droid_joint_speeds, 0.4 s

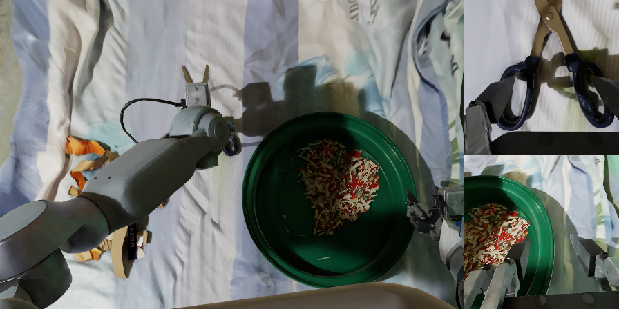R joints -103 62 35 97 29 -12 -2, 311 -383 110, 71 0 -70, 0 -100 0, 52. L joints 25 -81 47 -50 -92 25 -43, 518 24 8, 33 -2 -94, -4 -100 0, 91. Camera 103 12 1201, 29 -4 -96, -12 -99 0

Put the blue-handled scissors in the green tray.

[0.00, 0.00, 0.00, 0.00, 0.00, 0.00, 0.00, 0.49, -0.02, -0.03, 0.03, 0.07, 0.01, -0.01, 0.06, 0.00]
